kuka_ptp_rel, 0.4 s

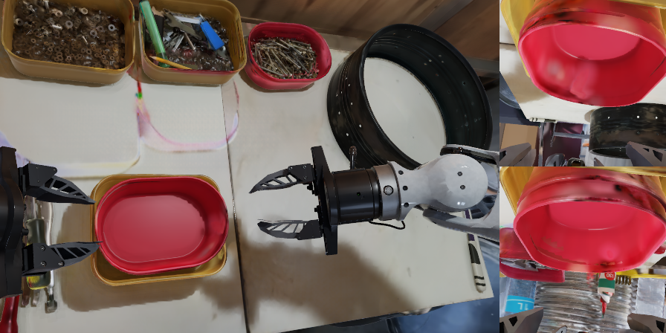R joints -121 32 90 -132 -116 20 -26, 262 -63 201, 2 85 -53, -99 -4 -10, 44. L joints 109 45 -64 -123 100 37 44, 250 163 201, 3 -85 -52, 99 8 -8, 48. Camera 152 203 720, 28 -42 -86, -12 -91 41

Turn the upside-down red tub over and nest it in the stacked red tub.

END
